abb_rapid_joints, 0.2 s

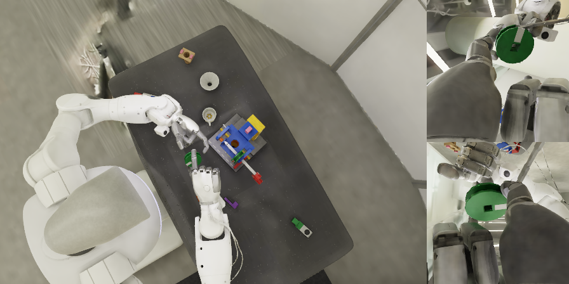R joints 100 -55 -22 118 -102 -30 2, 375 33 290, 18 74 -65, -54 -48 -69, 54, tips -54 -66 198, -51 -131 198, -23 -77 97, -4 -81 91, 15 -88 82. L joints 25 -46 53 95 -24 40 -4, 383 74 270, -39 -83 39, 71 -55 -45, 73, tips -54 57 200, -53 143 199, -21 75 100, -1 76 94, 18 83 84. Camera 385 -87 1322, 8 14 -99, 87 -50 0
T_ROB_R: MoveAbsJ [99.7,-55.0,-22.1,118.2,-102.3,-30.1,1.6], vmax, fine, tool0;
T_ROB_R: g_MoveTo 54.0;
T_ROB_R: Set_thumb [-53.9,-65.8,198.5];
T_ROB_R: Set_index [-51.3,-130.8,197.7];
T_ROB_R: Set_middle [-23.1,-77.4,96.7];
T_ROB_R: Set_ring [-3.6,-80.5,90.8];
T_ROB_R: Set_little [15.5,-87.7,82.0];
T_ROB_L: MoveAbsJ [25.4,-45.8,53.4,95.2,-23.9,39.8,-4.0], vmax, fine, tool0;
T_ROB_L: g_MoveTo 73.0;
T_ROB_L: Set_thumb [-53.8,57.2,200.2];
T_ROB_L: Set_index [-52.8,143.4,199.0];
T_ROB_L: Set_middle [-20.6,75.4,100.5];
T_ROB_L: Set_ring [-1.0,76.1,94.2];
T_ROB_L: Set_little [18.2,82.8,84.5];

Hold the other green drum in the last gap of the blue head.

T_ROB_R: g_MoveTo 10.9;
T_ROB_L: MoveAbsJ [25.4,-45.2,53.1,96.0,-23.9,39.3,-4.2], vmax, fine, tool0;
T_ROB_L: g_MoveTo 75.8;
T_ROB_L: Set_thumb [-53.7,57.4,200.2];
T_ROB_L: Set_index [-52.5,142.9,199.1];
